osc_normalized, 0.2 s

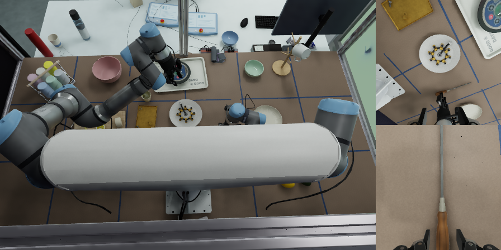R 348 -266 47, 0 0 -100, -10 -99 0, 46. L 503 38 403, -22 -36 -91, 86 -51 -1, 52. Camera -165 23 1438, 37 -2 -93, -4 -100 1

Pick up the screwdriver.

[0.016, 0.000, -0.027, 0.000, 0.000, 0.000, -0.04, 0.000, 0.000, 0.000, 0.000, 0.000, 0.000, -0.19]
